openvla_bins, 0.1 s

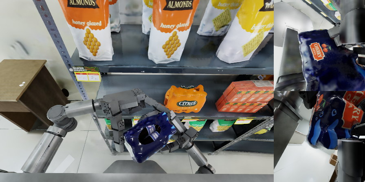R 77 193 530, -80 44 -42, 58 38 -72, 105, tips -103 -20 159, -168 -135 149, -145 -156 151, -51 -79 41, -35 -101 41. L 5 142 480, 27 95 13, 62 -28 73, 135, tips -100 -20 158, -182 166 128, -153 182 136, -46 83 41, -29 104 41. Base. Head 0 50. Camera 706, 1 -65 -76

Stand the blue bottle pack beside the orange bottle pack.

127 127 129 128 128 128 136 128 128 128 128 128 128 129 129 128 128 128 128 128 128 128 128 128 128 128 128 128 151 128 128 128 128 128 128 128 128 128 128 128 128 128 128 128 128 128 128 128 128
